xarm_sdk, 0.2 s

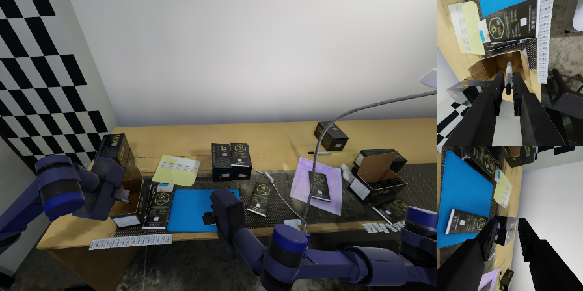R 501 15 243, 81 40 -42, 40 14 91, 24. L 525 319 230, 40 6 -91, -91 12 -39, 10. Base. Camera 170 0 744, 77 0 -64, 1 -100 1
right.set_servo_cartesian([500.6, 14.8, 243.5, 115.0, -2.9, 115.0])
right.set_gripper_position(247)
left.set_servo_cartesian([524.8, 319.4, 230.2, -156.7, 5.7, -94.8])
left.set_gripper_position(99)
base.move(0.0, 0.0, 0.0)

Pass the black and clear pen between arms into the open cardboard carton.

right.set_servo_cartesian([500.7, 14.9, 243.3, 115.0, -2.9, 115.0])
right.set_gripper_position(251)
left.set_servo_cartesian([527.2, 320.5, 219.8, -156.7, 5.6, -94.6])
left.set_gripper_position(0)
base.move(-0.1, -0.1, 0.0)
